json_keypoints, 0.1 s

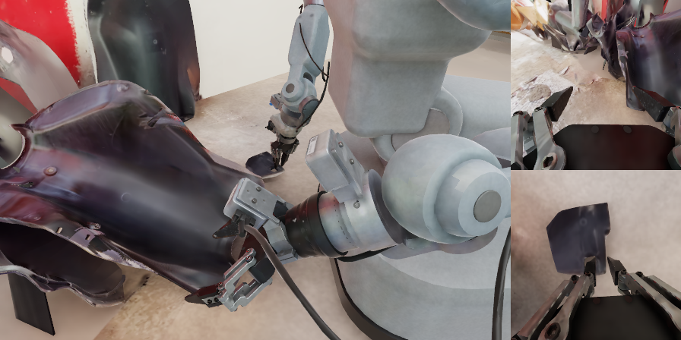R 131 -373 42, 12 -24 -96, -88 -48 1, 23. L 304 331 376, 79 -22 -57, -26 -97 1, 101. Camera 246 652 750, -3 -82 -58, -100 4 0
{"right": {"points": [115.5, -344.3, 157.6, 149.4, -362.5, 41.9, 111.6, -383.2, 42.1]}, "left": {"points": [209.5, 357.2, 444.5, 288.5, 272.5, 376.2, 320.1, 389.7, 375.4]}}

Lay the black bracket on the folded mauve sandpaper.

{"right": {"points": [112.9, -345.2, 152.6, 136.9, -368.6, 36.9, 119.4, -378.3, 37.0]}}
